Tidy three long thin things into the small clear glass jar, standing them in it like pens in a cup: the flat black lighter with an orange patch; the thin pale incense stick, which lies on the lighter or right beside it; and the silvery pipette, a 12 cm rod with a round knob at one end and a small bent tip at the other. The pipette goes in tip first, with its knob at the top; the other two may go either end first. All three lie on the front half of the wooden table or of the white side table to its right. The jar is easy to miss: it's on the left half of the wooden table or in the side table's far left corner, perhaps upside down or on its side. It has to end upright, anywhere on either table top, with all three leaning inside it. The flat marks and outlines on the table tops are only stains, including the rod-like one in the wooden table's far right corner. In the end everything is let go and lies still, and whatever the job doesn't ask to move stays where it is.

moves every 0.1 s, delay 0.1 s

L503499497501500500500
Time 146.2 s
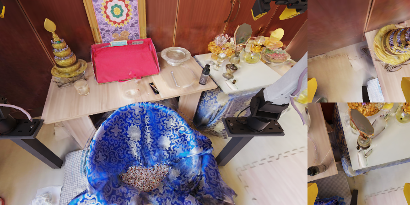C549 R608552401498588547600500504094 L355551394501588547600498501094

L506498494503500501500
L513502491505499502500
L520503489507498502500
L525509486507497503500
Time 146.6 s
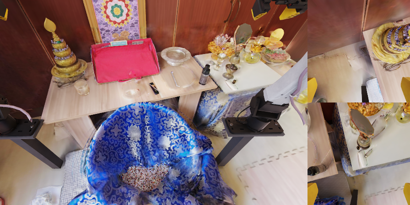C549 R608552401498588547600500504094 L358553393502588548600498499094

L527515485507495503500
L517512489505494502500
L515513489506492502500
L518515490507492502500
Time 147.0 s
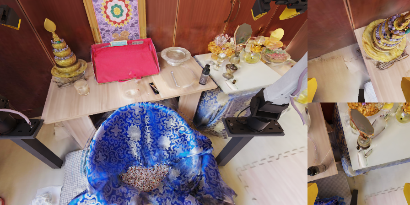C549 R608552401498588547600500504094 L368558388501585553600501497094

L521518487507493502500
L520517487509492502500
L520518487511492501500
L516516488510491501500
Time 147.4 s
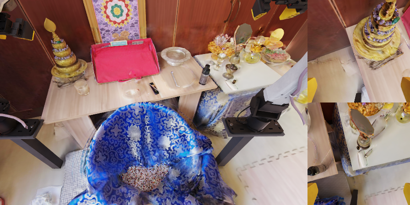C549 R608552401498588547600500504094 L379566383500582557600503495094

L515516489511491500500
L517516490513491500500
L514515491513491500500
L513515492514491499500
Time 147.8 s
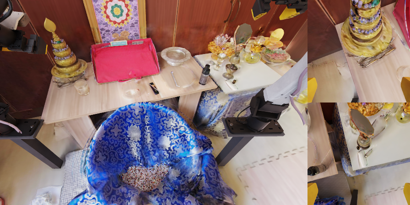C549 R608552401498588547600500504094 L387574378500579562600505494094

L515515492516491497500
L516515491516492497500
L516515491517493496493
L518515491518493495493
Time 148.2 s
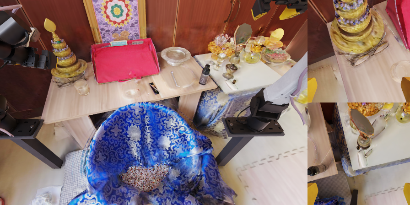C549 R608552401498588547600500504094 L395583372500571570600507493092

L520517490518494495500
L521517490519495494500
L521517490519496492500
L522517490519497491500
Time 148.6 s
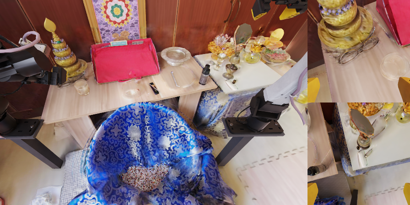C549 R608552401498588547600500504094 L403593366500562579599510492088

L515507495516497491500
L514509495517498491500
L518513492519500491500
L519518490519501493500
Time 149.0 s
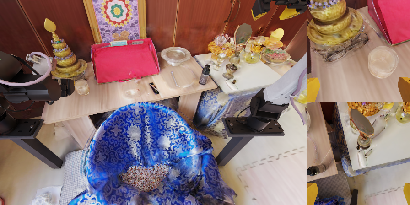C549 R608552401498588547600500504094 L409600362503551586599507492088

L516517495518501491500
L515513499516501489500
L511511501514502492500
L510508501513502494500
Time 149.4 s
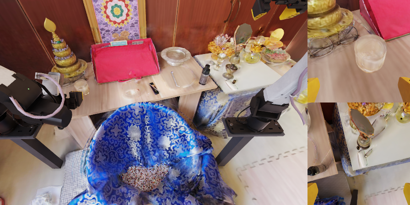C549 R608552401498588547600500504094 L414610359506539592599505491088

L507501501510502496500
L506500503508502497500
L506500504507502496500
L504501505507502499500
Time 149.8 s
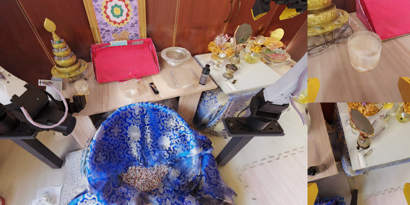C549 R608552401498588547600500504094 L417613360509533594600500490088

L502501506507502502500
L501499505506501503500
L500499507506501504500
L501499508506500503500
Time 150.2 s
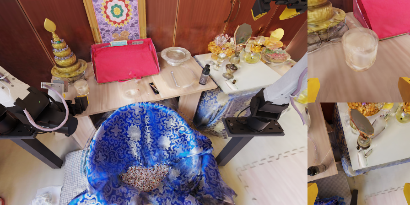C549 R608552401498588547600500504094 L418615360511531594599498489088

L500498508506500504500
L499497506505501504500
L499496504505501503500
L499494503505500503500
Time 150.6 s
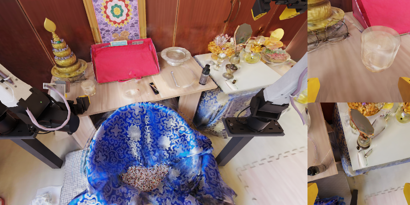C549 R608552401498588547600500504094 L418617361512530595599498488088

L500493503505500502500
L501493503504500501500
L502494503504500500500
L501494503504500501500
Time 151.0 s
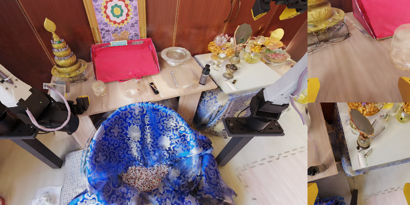C549 R608552401498588547600500504094 L418617361511530595599500488088

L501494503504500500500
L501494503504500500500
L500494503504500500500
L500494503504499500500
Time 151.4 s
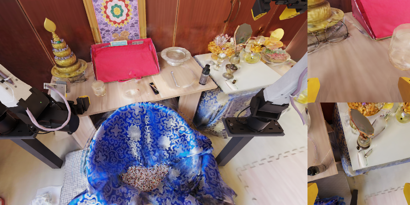C549 R608552401498588547600500504094 L418617361512530595599500488088

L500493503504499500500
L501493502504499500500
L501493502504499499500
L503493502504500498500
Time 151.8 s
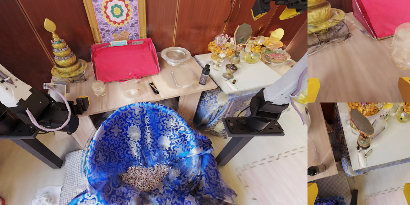C549 R608552401498588547600500504094 L417617362511530595599502488088

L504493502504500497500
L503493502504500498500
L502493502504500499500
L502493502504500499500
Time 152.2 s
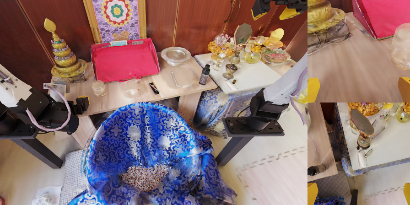C549 R608552401498588547600500504094 L418617362511530595599502488088

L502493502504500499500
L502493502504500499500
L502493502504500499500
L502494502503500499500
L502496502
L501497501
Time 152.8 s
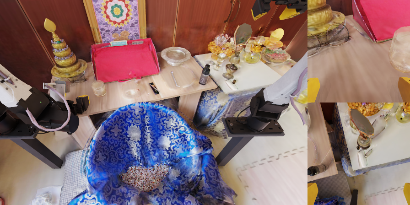C549 R608552401498588547600500504094 L418616362512528595599501488088

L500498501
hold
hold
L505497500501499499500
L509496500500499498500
